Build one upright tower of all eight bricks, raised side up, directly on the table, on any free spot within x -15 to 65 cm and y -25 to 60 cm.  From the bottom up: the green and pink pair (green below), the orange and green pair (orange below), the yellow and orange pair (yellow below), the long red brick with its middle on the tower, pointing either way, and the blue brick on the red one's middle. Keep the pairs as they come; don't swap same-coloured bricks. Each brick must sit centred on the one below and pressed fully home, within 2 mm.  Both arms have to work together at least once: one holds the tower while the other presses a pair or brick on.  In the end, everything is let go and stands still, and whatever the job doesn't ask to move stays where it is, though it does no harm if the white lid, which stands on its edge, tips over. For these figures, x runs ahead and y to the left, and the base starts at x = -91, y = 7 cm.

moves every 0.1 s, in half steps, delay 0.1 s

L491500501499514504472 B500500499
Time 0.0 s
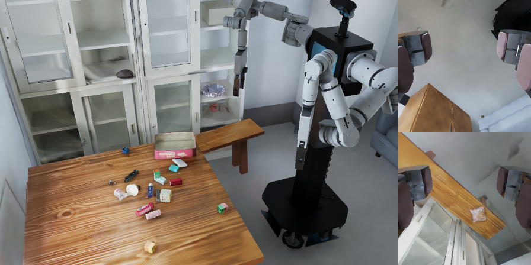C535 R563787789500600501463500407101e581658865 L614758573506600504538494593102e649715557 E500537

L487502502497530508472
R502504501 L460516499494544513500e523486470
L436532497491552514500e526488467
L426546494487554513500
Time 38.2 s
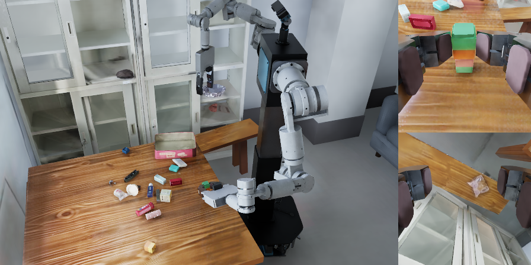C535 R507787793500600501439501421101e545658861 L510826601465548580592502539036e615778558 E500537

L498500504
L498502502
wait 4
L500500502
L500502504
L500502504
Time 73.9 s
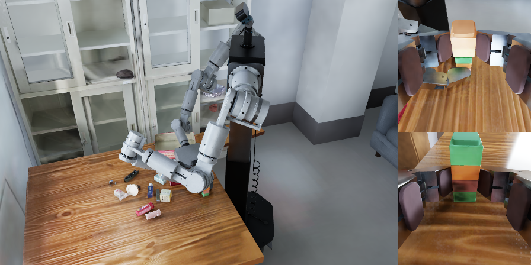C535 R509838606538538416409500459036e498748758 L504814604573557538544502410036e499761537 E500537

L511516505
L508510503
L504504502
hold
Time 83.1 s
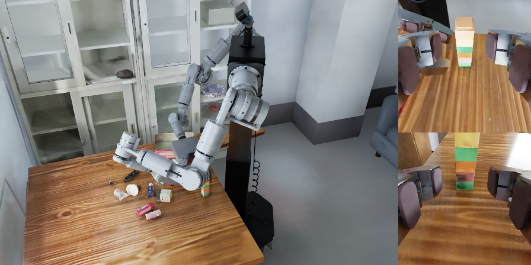C535 R503834616538538415409500459071e492743768 L497814602573557537544502410073e494758538 E500537

hold
hold
hold
hold
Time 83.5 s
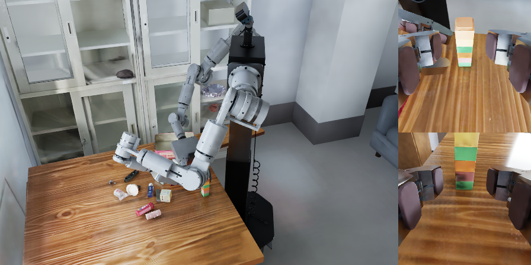C535 R503834616538538415409500459070e492743768 L497814602573557537544502410073e494758538 E500537

R500500500500502500507
hold
R504498500
R498500500500500500505
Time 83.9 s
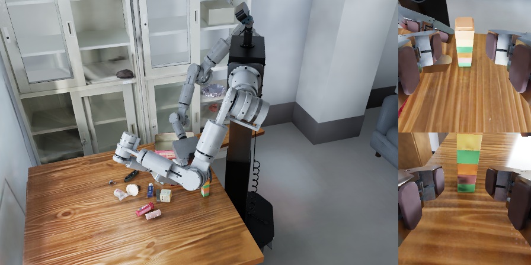C535 R505833616538537415409500459075e492743769 L497814602573557537544502410073e494758538 E500537

hold
hold
hold
hold
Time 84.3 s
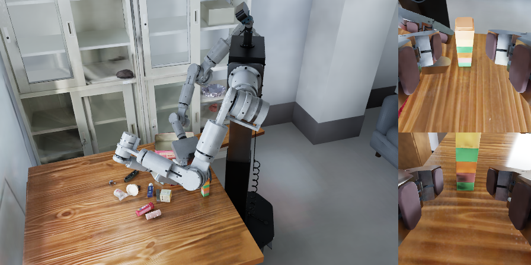C535 R504833616538538415409500459077e492743769 L497814602573557537544502410073e494758538 E500537

hold
hold
R500500500500500500507
hold
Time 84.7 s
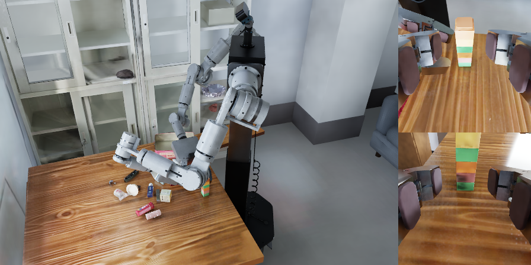C535 R504833616538538415409500459074e492743769 L497814602573557537544502410073e494758538 E500537

hold
R500500500500500500506
hold
hold
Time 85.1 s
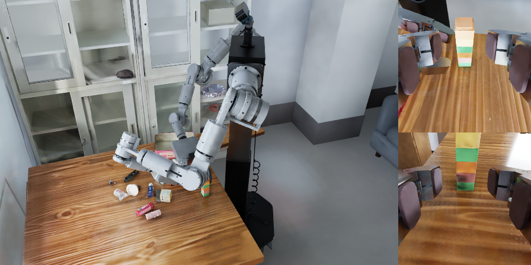C535 R504833616538537415409500459071e492743769 L497814602573557537544502410073e494758538 E500537

hold
hold
hold
hold
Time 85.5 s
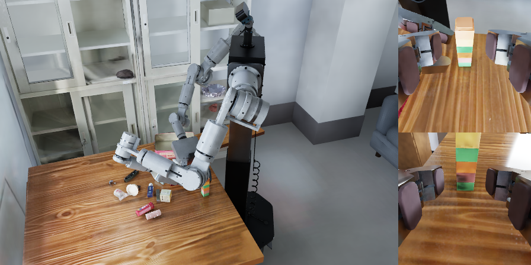C535 R504833616538537415409500459074e492743769 L497814602573557537544502410073e494758538 E500537

hold
hold
hold
R500500500500500500506
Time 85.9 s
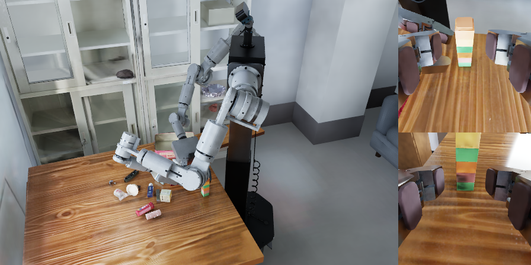C535 R504833616538537415409500459078e492743769 L497814602573557537544502410073e494758538 E500537

hold
hold
R500500500500500500506
hold
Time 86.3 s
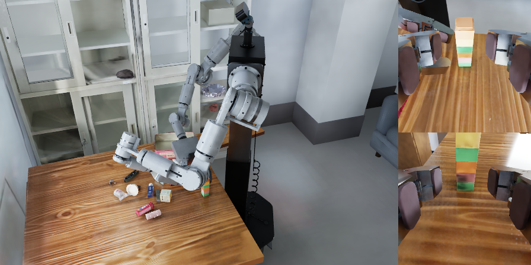C535 R504833616538537415409500459077e492743769 L497814602573557537544502410073e494758538 E500537

hold
hold
hold
hold
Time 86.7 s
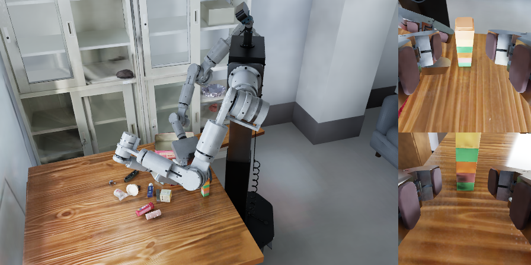C535 R504833616538537415409500459073e492743769 L497814602573557537544502410073e494758538 E500537

hold
R500500500500500500506
hold
hold
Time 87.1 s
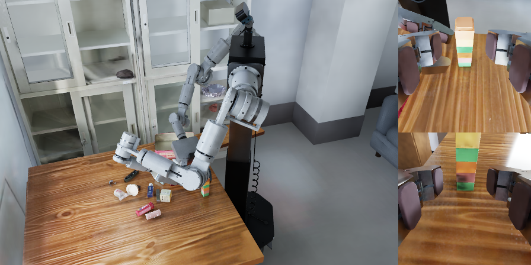C535 R504833616538537415409500459070e492743769 L497814602573557537544502410073e494758538 E500537

R500500500500500500507
hold
hold
R500500500500500500507
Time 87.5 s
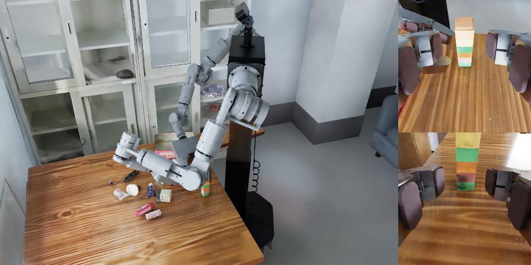C535 R504833616538537415409500459078e492743769 L497814602573557537544502410073e494758538 E500537

hold
hold
R500500500500500500505
hold
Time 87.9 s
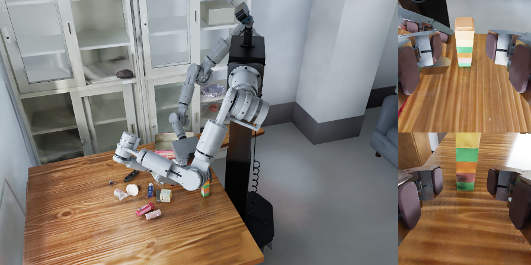C535 R504833616538537415409500459077e492743769 L497814602573557537544502410073e494758538 E500537

hold
hold
R500500500500500500507
hold
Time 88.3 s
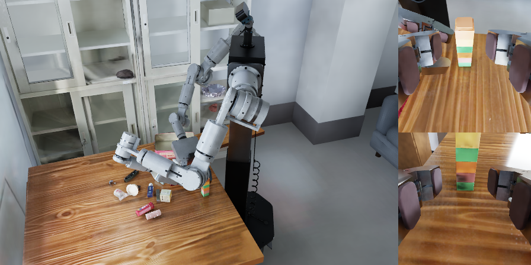C535 R504833616538537415409500459074e492743769 L497814602573557537544502410073e494758538 E500537

hold
R502500500500500500507
hold
hold
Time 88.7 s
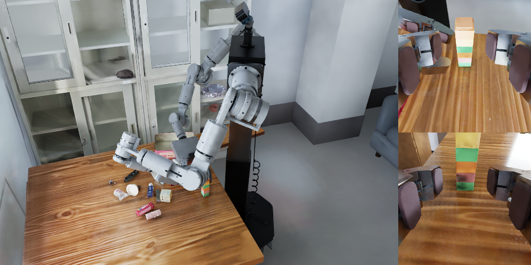C535 R504833616538538415409500459070e492743769 L497814602573557537544502410073e494758538 E500537

R500500500500500500507
hold
hold
hold
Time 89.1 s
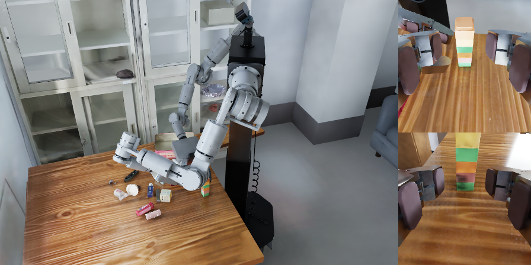C535 R504833616538538415409500459074e492743769 L497814602573557537544502410073e494758538 E500537

hold
hold
hold
R500500502500500500505
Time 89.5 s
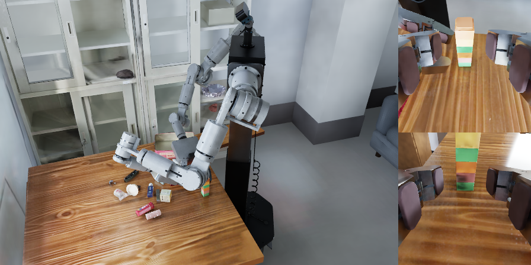C535 R504833616538538415409500459077e492743769 L497814602573557537544502410073e494758538 E500537

hold
hold
R498500500500500500507
hold
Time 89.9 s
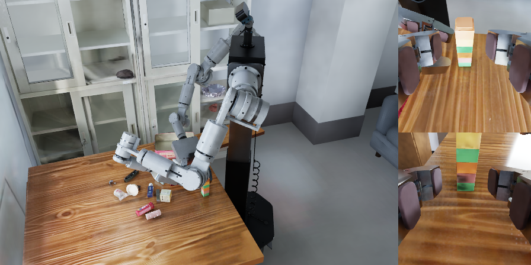C535 R504833616538537415409500459076e492743769 L497814602573557537544502410073e494758538 E500537

hold
R500500500500500500505
hold
hold
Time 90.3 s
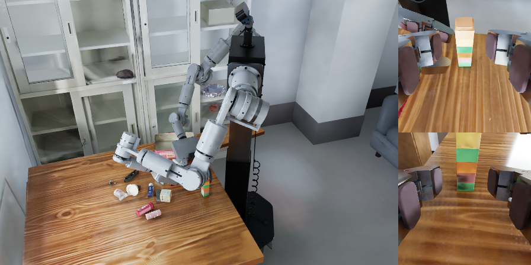C535 R504833616538537415409500459071e492743769 L497814602573557537544502410073e494758538 E500537

hold
R500500500500500500507
hold
hold
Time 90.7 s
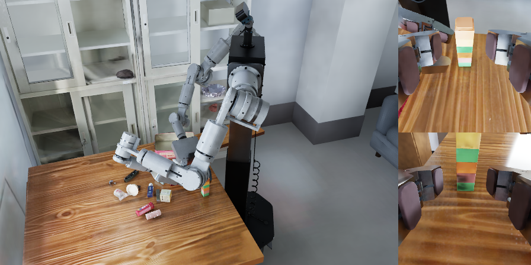C535 R504833616538537415409500459070e492743769 L497814602573557537544502410073e494758538 E500537

R500500500500500500506
hold
hold
R500500500500500500506
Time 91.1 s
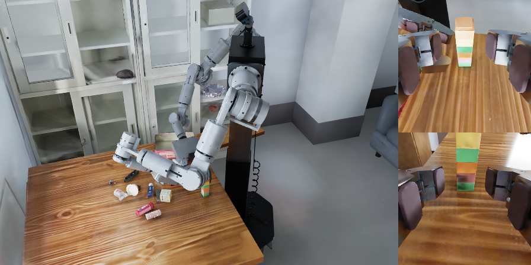C535 R504833616538537415409500459075e492743769 L497814602573557537544502410073e494758538 E500537

hold
hold
hold
hold
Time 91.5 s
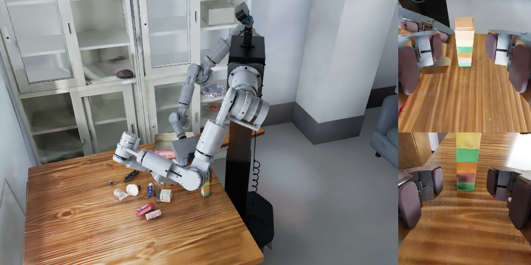C535 R504833616538537415409500459077e492743769 L497814602573557537544502410073e494758538 E500537

hold
hold
R500500500500500500507
hold
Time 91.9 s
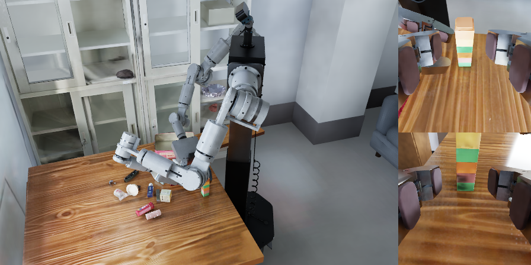C535 R504833616538537415409500459076e492743769 L497814602573557537544502410073e494758538 E500537

hold
R500500500500500500505
hold
hold
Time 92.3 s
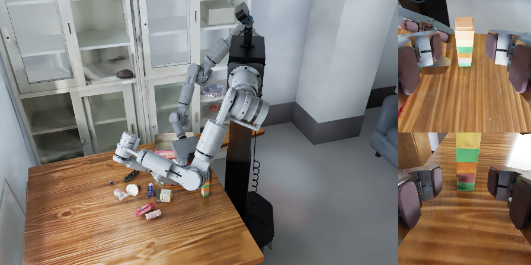C535 R504833616538537415409500459070e492743769 L497814602573557537544502410073e494758538 E500537

hold
R500500498500500500505
hold
hold
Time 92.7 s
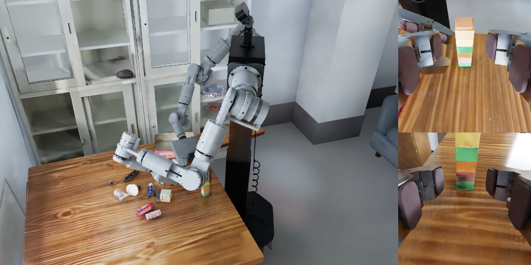C535 R504834616538538415409500459072e492743769 L497814602573557537544502410073e494758538 E500537

R500500500500500498505
hold
hold
R500500500500500500507
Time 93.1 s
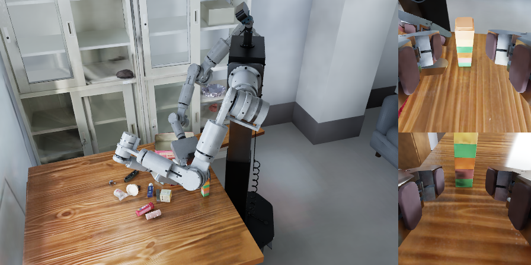C535 R503834617538538415409500459078e493743769 L497814602573557537544502410073e494758538 E500537

hold
hold
R500500500500500500505
hold
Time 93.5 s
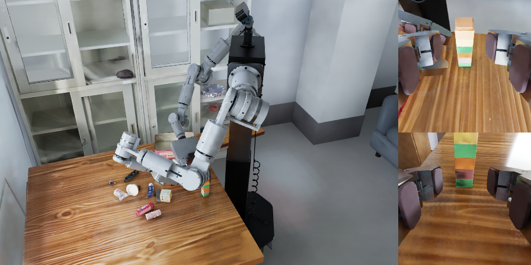C535 R503834617538538415409500459078e493743769 L497814602573557537544502410073e494758538 E500537

hold
hold
R497488506509506489531 L496498496500500500529
R493478513517514476526 L489494493500500500529
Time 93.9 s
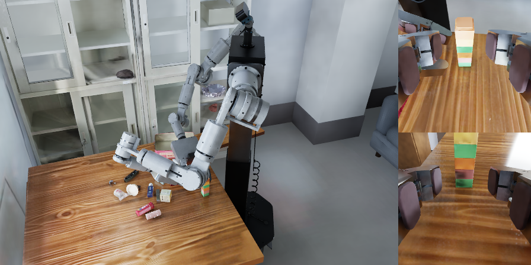C535 R504833617538538416408505461092e491741770 L497814601573557537544502410090e493757538 E500537

R484472520524522463509 L483492492500500500510
R475474527531528454500 L479492488
R469474530532532448500 L476494487
R465474528534536448500 L476496487
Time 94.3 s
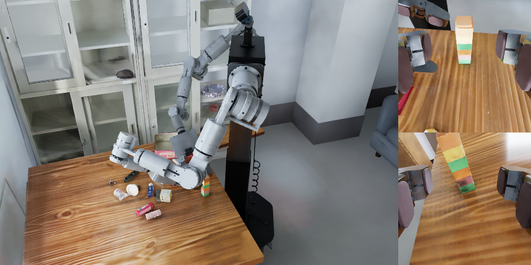C535 R499826621535543417411543485101e485731775 L493812599573557538544503410101e491755538 E500537

R467480528534538446500 L476498487
R467480528532538446500 L474498487
R465486526532540448500 L474500487
R465486524532542448500 L476500487
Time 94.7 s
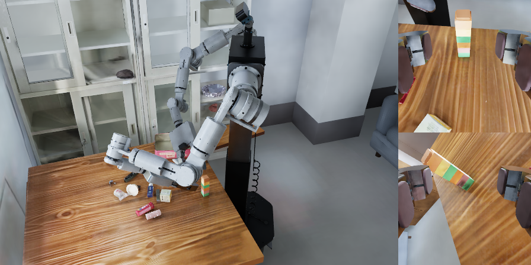C535 R492822626529551419438574524101e480717778 L488812596573557538544503410101e487752539 E500537

R467488526530542448500 L478500486
R465490524528544448500 L476500487
R464492522528546448500e492446499 L476500487
R468494522526546449500 L481500488
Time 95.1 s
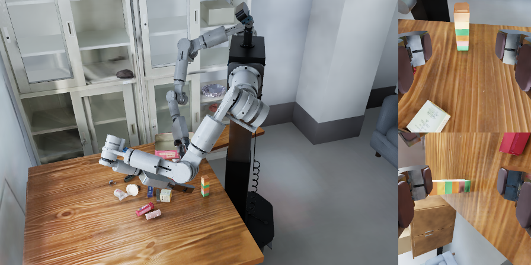C535 R485820631524558422486582556101e477704778 L483812593573557538544503410101e483749540 E500537

R464494520527548451500 L483502488
R466498520525548451500 L483502488
R468498518525550451500 L483502490
R468502518525550451500 L485502490
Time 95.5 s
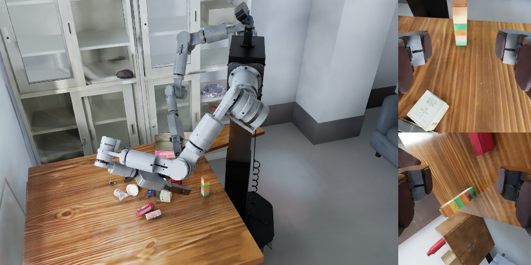C535 R477820636518564425540564565101e477693775 L480813590573557538544503410101e480745540 E500537

R472504515521550453500 L487502489
R470506516521554453500e504464479 L487502491
R473510513521556453500 L485502492
R475512507519554456500 L481502490
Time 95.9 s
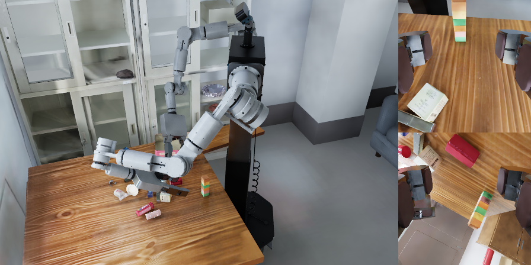C535 R470821639513569429583532546101e478684769 L477813588573557538544503410101e477742542 E500537

R482518504516548460500 L481502490
R486520502514544466500 L483502494
R494520497511534475500 L485500496
R497518492508524483500e499512492 L488500497
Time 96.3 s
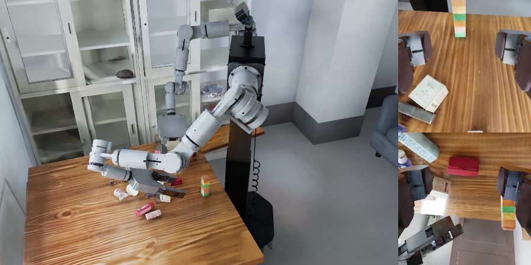C535 R467825639509574433598504518101e479681763 L474814587573557538544503410101e474739543 E500537

R500512496503512492500e496514504 L494500499
hold
hold
hold
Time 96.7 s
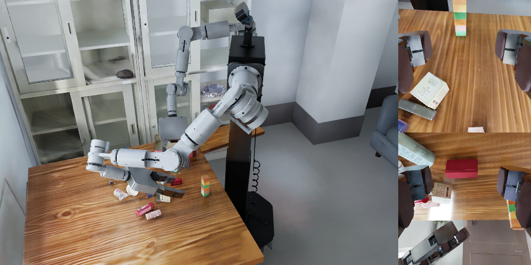C535 R468826637509574433599500513101e480682760 L473814586573557538544503410101e472738544 E500537

hold
R497514488502492500479
R491528477504484500479
R494538468504486502507
R502544464502490502500e510556465
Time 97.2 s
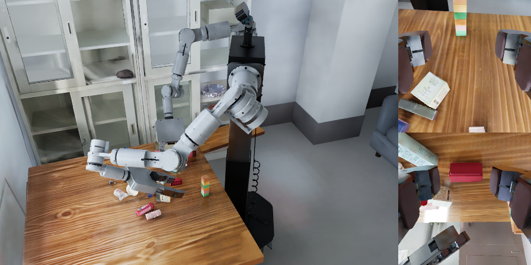C535 R465831635512575435598500519083e482686753 L473814587573557537544503410101e472738544 E500537

R508538467e503556488
R505532475500500500505
R508520481
R507512487
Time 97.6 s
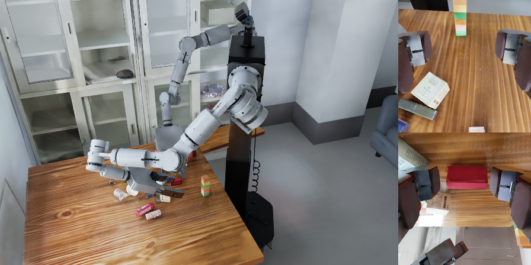C535 R467837629514575436598499521077e483694748 L473814587573557537544503410101e472738544 E500537

R503508494
R500504498e497510508
Re495506511
hold
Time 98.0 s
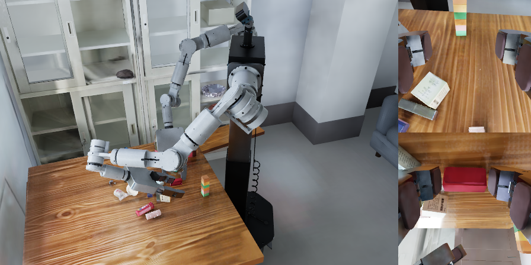C535 R468838627515575436598499522080e483696748 L473814587573557537544503410101e472738544 E500537

hold
hold
hold
R500500500500500500507
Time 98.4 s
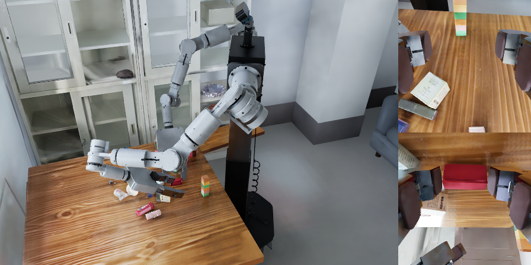C535 R468838627515575436598499522084e483696748 L473814587573557537544503410101e472738544 E500537

hold
hold
R502500500500500500505
hold
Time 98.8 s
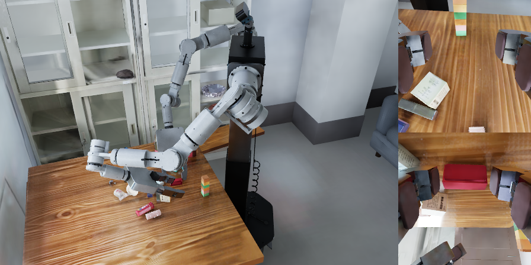C535 R468838628514575436598500521083e483696748 L473814587573557537544503410101e472738544 E500537

hold
hold
hold
hold
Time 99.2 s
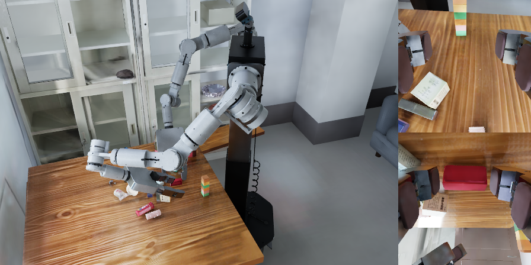C535 R468838628514576436598500521079e483696748 L473814587573557537544503410101e472738544 E500537

hold
R500500500500500500507
hold
hold
